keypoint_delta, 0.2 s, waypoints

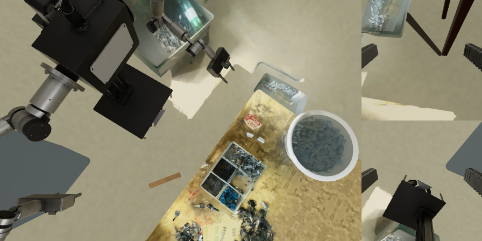R -497 879 -171, 0 100 0, -100 0 0, 92. L 318 1157 509, 67 65 -36, -49 2 -87, 92. Base. Head 0 28. Camera 972, 0 98 18, 100 0 0

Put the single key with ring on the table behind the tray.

R500500500 L500500500 B510502501
